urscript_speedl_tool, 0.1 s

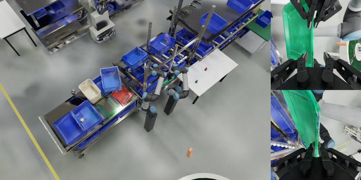R 567 2772 1606, -24 90 -37, 36 -27 -90, 10. L 457 2734 1579, 44 81 -40, 27 -54 -80, 47. Camera 3835, 1 89 45, 100 -1 0

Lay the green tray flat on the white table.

speedl(in_tool([0.291, -0.309, -0.092, 0.32, 0.53, 0.56]), a=5) # right
rq_move(254) # right
speedl(in_tool([0.000, 0.000, 0.000, 0.00, 0.00, 0.00]), a=5) # left
rq_move(115) # left
